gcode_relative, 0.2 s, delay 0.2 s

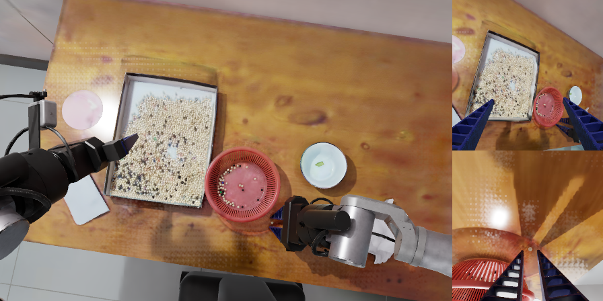R 223 -49 15, 0 34 -94, -100 0 0, 21. L 345 295 283, 57 -33 -75, 15 -86 49, 103. Camera 221 70 1002, 17 2 -98, 10 -100 0

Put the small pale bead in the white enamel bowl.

T1 G91 G1 X0.2 Y0.9 Z-0.7 A0.0 B0.0 C0.0 S22.1
T2 G91 G1 X0.0 Y0.0 Z0.0 A0.0 B0.0 C0.0 S103.1
